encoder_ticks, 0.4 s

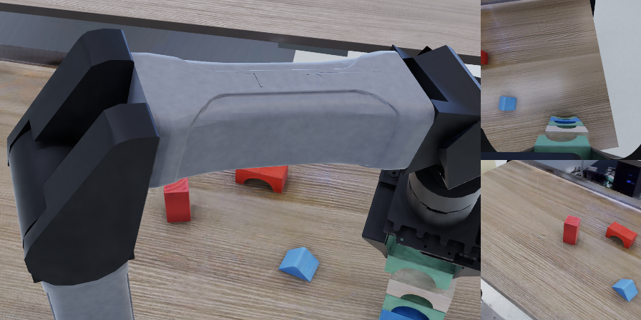R joints -60 92 77 -58 -20 -48, 183 -269 150, 43 -8 -90, -17 -99 1, 58. Camera -249 -186 764, 64 13 -76, 20 -98 0
1360,3095,2927,1385,1825,1503,58

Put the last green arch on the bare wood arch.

1355,3106,2932,1396,1833,1509,48
